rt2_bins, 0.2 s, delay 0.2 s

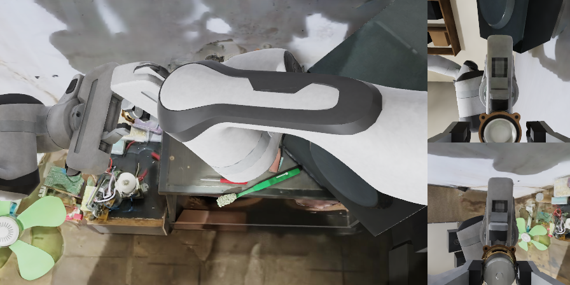R 507 128 251, 0 82 -57, -1 -57 -82, 27. L 507 149 240, -1 -81 58, 100 -2 -2, 48. Camera 189 -31 959, 36 4 -93, 11 -99 0

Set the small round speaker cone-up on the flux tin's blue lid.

0 128 128 128 128 128 128 199 128 128 128 129 128 128 160
